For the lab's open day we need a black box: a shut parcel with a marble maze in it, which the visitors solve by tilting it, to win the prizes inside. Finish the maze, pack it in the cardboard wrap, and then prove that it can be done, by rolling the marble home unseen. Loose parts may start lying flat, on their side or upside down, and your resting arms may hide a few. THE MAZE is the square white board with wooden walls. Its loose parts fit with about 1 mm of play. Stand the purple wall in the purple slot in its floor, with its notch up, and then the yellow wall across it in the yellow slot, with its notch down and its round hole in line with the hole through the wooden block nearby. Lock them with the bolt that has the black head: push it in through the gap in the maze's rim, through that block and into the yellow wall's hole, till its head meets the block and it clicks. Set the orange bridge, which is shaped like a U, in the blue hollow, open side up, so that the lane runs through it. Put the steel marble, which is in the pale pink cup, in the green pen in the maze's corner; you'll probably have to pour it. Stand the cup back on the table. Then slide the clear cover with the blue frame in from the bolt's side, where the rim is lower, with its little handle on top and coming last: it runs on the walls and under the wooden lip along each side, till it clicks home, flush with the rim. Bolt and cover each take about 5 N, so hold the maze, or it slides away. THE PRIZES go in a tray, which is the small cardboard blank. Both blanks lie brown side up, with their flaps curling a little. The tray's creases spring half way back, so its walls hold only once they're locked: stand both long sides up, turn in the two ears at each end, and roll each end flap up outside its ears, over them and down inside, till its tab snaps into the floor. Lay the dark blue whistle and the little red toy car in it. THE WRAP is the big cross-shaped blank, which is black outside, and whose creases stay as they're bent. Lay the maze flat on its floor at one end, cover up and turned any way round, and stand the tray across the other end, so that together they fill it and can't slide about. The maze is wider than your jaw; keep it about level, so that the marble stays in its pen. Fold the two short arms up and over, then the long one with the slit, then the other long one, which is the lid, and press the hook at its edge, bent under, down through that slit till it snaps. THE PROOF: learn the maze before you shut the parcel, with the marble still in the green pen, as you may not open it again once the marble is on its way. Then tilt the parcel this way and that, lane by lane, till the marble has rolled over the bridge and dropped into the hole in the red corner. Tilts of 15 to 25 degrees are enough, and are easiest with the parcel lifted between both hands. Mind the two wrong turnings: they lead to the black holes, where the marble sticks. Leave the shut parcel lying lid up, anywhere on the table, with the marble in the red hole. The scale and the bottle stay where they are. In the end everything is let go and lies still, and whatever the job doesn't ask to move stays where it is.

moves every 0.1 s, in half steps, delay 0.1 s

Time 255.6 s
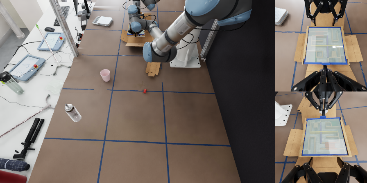C555 R496737620502593464400505506087 L493733574506595530600495494002

R500504492 L502498510
R500504492 L502498510
R500504492 L502498510
R500504492 L502498510
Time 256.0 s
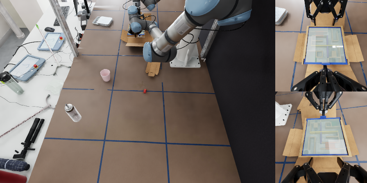C555 R496738620502593464400505506087 L493734574506595530600495494002

R500504492 L502498510
R500504492 L502498510
R500504492 L502498510
R500502492 L504498510
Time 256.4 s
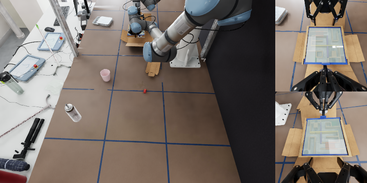C555 R496739620502593464400505506087 L493735574506595530600495494002

R502500492 L504496510
R502498492 L504494510
R500496492 L502492510
R500496492 L502490510
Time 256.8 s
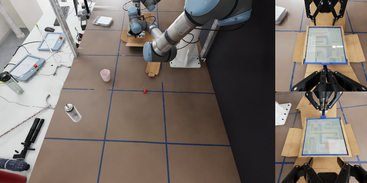C555 R496740620502593464400505506087 L493736574506595530600495494002

R500496492 L502490510
R500496492 L502490510
R500496492 L502490510
R500496492 L502490510
R500496492 L502490510
R500496492 L502490510
R500494492 L502490510
R500494492 L502490510
R500494492 L504490510
R500506492 L502500510
R498516494 L502510512502500500498
R498526494 L502520512
R498532494 L502526512
R498526494 L502522512
R498526492 L502522510
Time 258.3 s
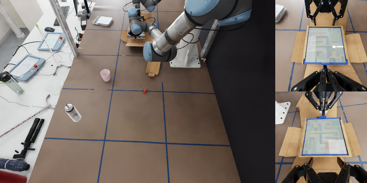C555 R496743621502593464400505506087 L493739574506595530600495495002

R498526492 L502520510
R498524492 L502518510
R498524492 L502518510
R500522492 L502516510
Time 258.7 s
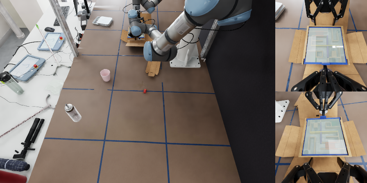C555 R496746621502593464400505506087 L493743574506595530600495495002

R500520492 L504514510
R500518492 L504512510
R500514492500498502500 L504510510504500502498
R500512492 L504510510
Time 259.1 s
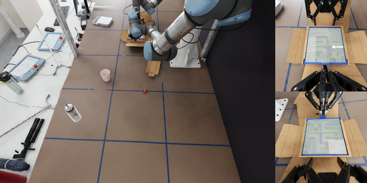C555 R496749621502593464400505506087 L493746574506595530600495495002

R498508492500498504500 L504508510506500504498
R498506492500498506500 L504508510506500504498
R498504490500498506500 L504506508506500506498
R500502490 L504504508504500504498
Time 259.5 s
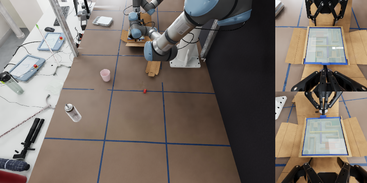C555 R496751621502594465400504506087 L493747574505595531600496495002

R500500490 L504502508
R500500490500498504500 L504502508504502502498
R500500490 L504502508
R502500490 L506502508504502502498
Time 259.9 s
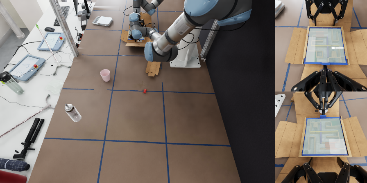C555 R496752621500594465400502506087 L493749574503595532600498496002

R502498490500498504500 L506502508
R502498490 L506502508504502504498
R500498490 L504500508
R500498490 L504502506
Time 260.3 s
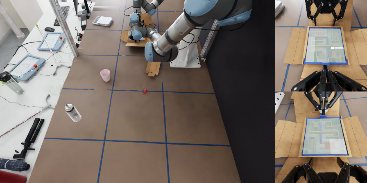C555 R496753621499594466400501506087 L493750574503595532600499495002

R500500490 L504500508
R500500490 L504500508
R500500490 L504500508
R500502490 L504502508
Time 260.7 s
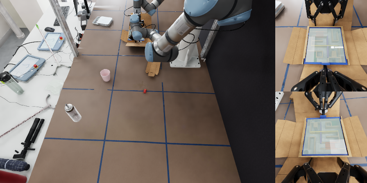C555 R496753621499594466400501506087 L493750574502594533600500495002

R500502488 L504502506
R500500488 L504500506
R500498488 L504498506
R500496490 L504496506
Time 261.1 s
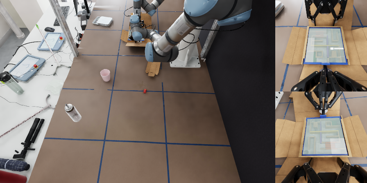C555 R496754621499594466400501506087 L493751574502594533600500495002

R500496490 L504494508
R500494490 L502494508
R500494490 L502494508
R500494490 L502494506
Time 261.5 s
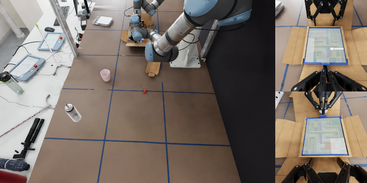C555 R496754621499594466400501506087 L493751574502594533600500495002

R500494490 L502494508
R500494490 L504494508
R500496490 L504494506
R500496490 L504494506
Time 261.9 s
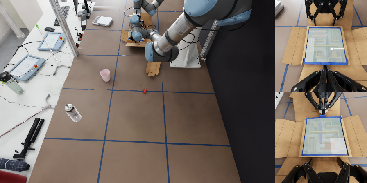C555 R496754621499594466400501506087 L493751574502594533600500495002

R500496490 L504494506
R500494490 L502494508
R500494494 L502492500
R500492498 L502490492
R500492498 L502478490
R500492500 L502466488
R500492502 L500458488
R498492506 L497452486
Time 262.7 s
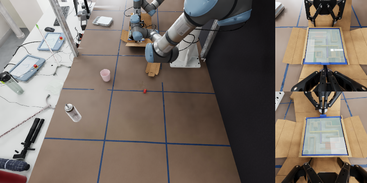C555 R496754621499594466400501505087 L494749574502594534600500495002

R498494508 L495452486
R498494508 L495462486
R498492508 L496462488
R500490508 L494460488
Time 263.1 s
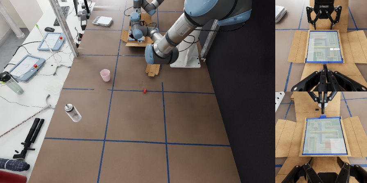C555 R496754621499594466400501505087 L494744573502594534600500495002

R500486508 L494456490
R500486508 L494452490
R498484508 L494450490
R498484508 L496450490
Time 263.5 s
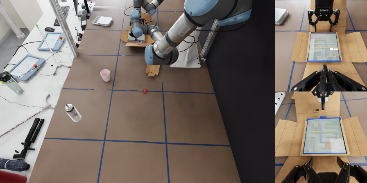C555 R496752622499594465400501505087 L494739572502594534600500495002

R498484508 L496450490
R498484508 L496454490
R500482508 L496454490
R500478510 L494452490
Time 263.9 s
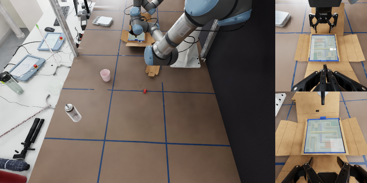C555 R496751622499594465400501505087 L494733572502594534600500495002

R500474510 L494452490
R500472510 L494450490
R498470510 L496450490
R498470510 L496450490
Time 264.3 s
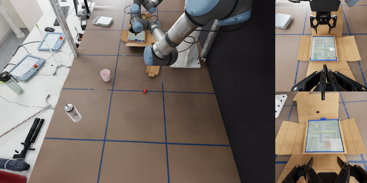C555 R496748623499594465400501505087 L494728572502594534600500495002

R498470508 L496448490
R498472508 L496452490
R500472508 L496452490
R500472508 L496452490
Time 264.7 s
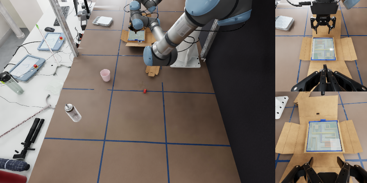C555 R496745624499594465400501505087 L494722571502594534600500495002

R500472510 L496452490
R500472510 L496450490
R500472510 L496450490
R498472510 L496448490
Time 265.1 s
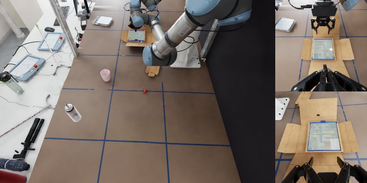C555 R496742624499594465400501505087 L494716570502594534600500495002

R498470508 L496448490
R498472508 L496450492
R500478506 L496462494
R500486506 L496472496
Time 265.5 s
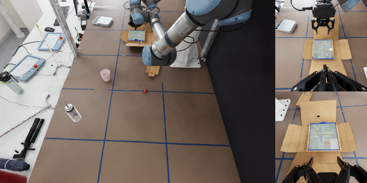C555 R496739625499594465400501505087 L494711570502594534600500495002

R500490504 L496482498
R500494504 L496488498
R500496504 L496492498
R500496504 L496496498
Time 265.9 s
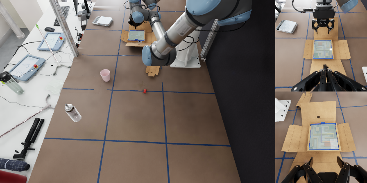C555 R496738625499594465400501505087 L493709569502594534600500495002

R500498504
R498498502
hold
hold
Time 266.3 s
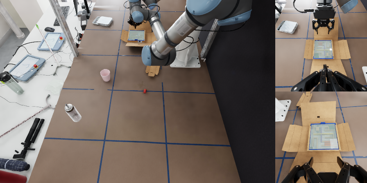C555 R496737626499594466400501505087 L493708569502594534600500495002

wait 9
L502508494
L499530474502502502498
L496562442506502504498
L494596402510504508498
L496624360514506511498
L503644318519508515498
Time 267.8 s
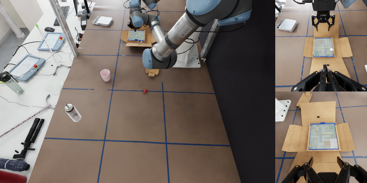C555 R496737626499594466400501505087 L492715563501593535600501494002

L511650279521510517498
L513614319517508515498
L522604297519508515498
L533590274519508517498
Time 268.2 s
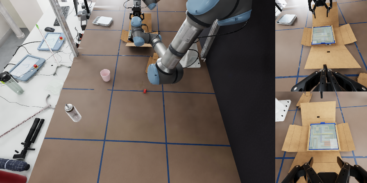C555 R496737626499594466400501505087 L493732541496591542599508491002

L546580246521510517498
L540556294517508513498
L549538284519508515498
L555520286519506515498
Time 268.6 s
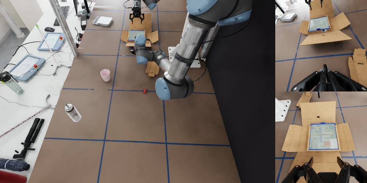C555 R496737626499594466400501505087 L497743514492587549598515489002

L561504279519506515498
L561490289519506515498
L555482320516506511498
L543478364512504510498
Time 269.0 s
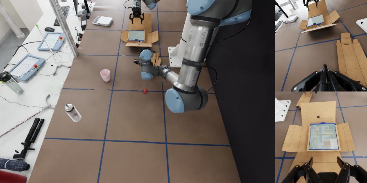C555 R496737626499594466400501505087 L504745488488582556597522488002

L528482413508502506498
L518486449504502504498
L509490476
L506494490
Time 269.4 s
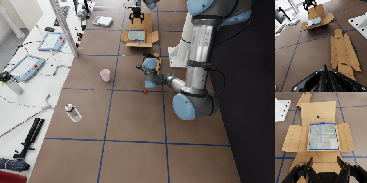C555 R496737626499594466400501505087 L508743475487580559596525488002

L502496496
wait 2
R501502486
R500510444504504500500
R505520380508506498500
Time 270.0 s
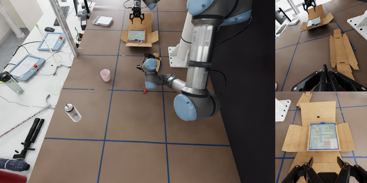C555 R496738625499594466400501505087 L508742474487579559596526487002

R516528303514510495500
R539530232516514495500
R539524272514512495500
R567516235516512495500
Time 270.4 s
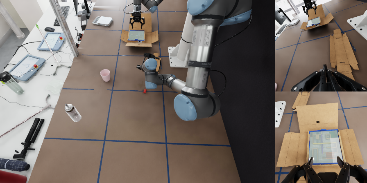C555 R497741606499595470400502509087 L508742474487579559596526487002

R558508303510510498500
R590498262512510498500
R627484231514512499500
R611484277510510500500
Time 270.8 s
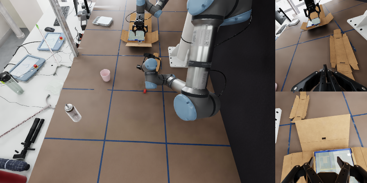C555 R505743578499597476401503514087 L508742474487579559596526487002

R640466260510512502500
R607470328508508502500
R629456319508510502500
R639444322506508502500
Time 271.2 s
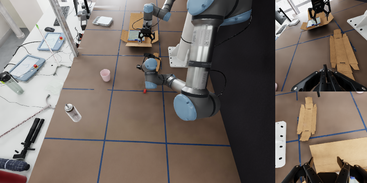C555 R520740551498598480402502518087 L508742474487579559596526487002

R641438332506508502500
R621444363504506502500
R586458406
R552472444
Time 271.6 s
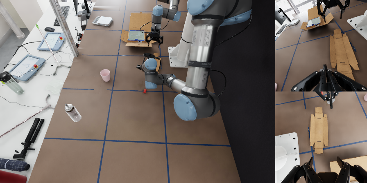C555 R535734531497598483402500522087 L508742474487579559596526487002

R529484471
R513490485
R506494492
R504496496
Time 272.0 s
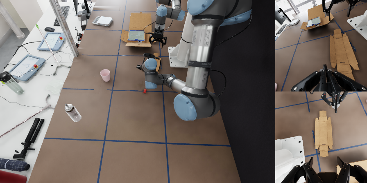C555 R540732526496599484403500522087 L508742474487579559596526487002

R502498496
hold
hold
hold
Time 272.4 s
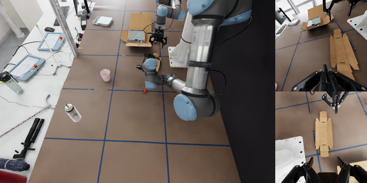C555 R540731526496599483403500522087 L508742474487579559596526487002

hold
hold
R498512502500500500482 L500500500500500500540
R498524502500500500482 L500500500500500500540
R498536504500500500482 L500500500500500500540
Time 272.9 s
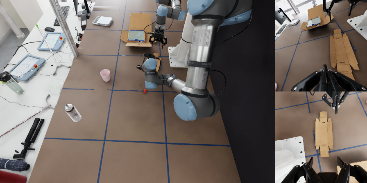C555 R540731526496598483403500522087 L508742474487579559596526487002

R498546504 L500500500500500500540
R500550506500500500489 L500500500500500500540
R500552504 L500500500500500500540
R500552506 L500500500500500500540
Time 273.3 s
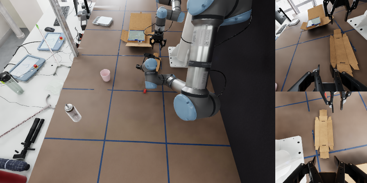C555 R540736526496598483403500522069 L508742474487579559596526487042

R500550504 L500500500500500500540
R500546504 L500500500500500500539
R500544504 L500500500500500500527
R500540504 L500500500500500500513
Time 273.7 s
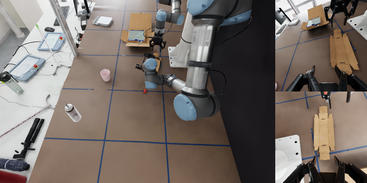C555 R540741526496598483403500522069 L508742474487579559596526487078

R500538504 L500500500500500500506
R500534504
R500532504
R500526504
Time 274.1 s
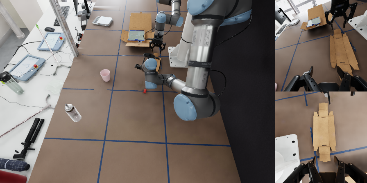C555 R540746526496598483403500522069 L508742474487579559596526487087

R502524504
R502522504
R502520504
R500520504
